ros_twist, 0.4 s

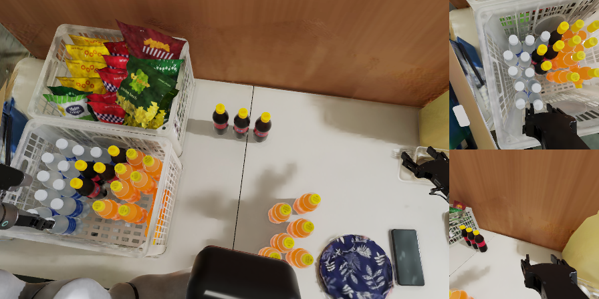R 430 -427 265, 77 29 -57, 37 -93 3, 64. L 103 496 203, 1 0 -100, -18 -98 -1, 42. Camera 127 21 1008, 30 5 -95, 18 -98 0

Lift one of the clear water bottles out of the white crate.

right_twist: {linear: {x: 0.000, y: 0.000, z: 0.000}, angular: {x: 0.00, y: 0.00, z: 0.00}}
right_gripper: {position: 0.064}
left_twist: {linear: {x: -0.003, y: 0.000, z: -0.041}, angular: {x: 0.00, y: 0.00, z: 0.00}}
left_gripper: {position: 0.043}
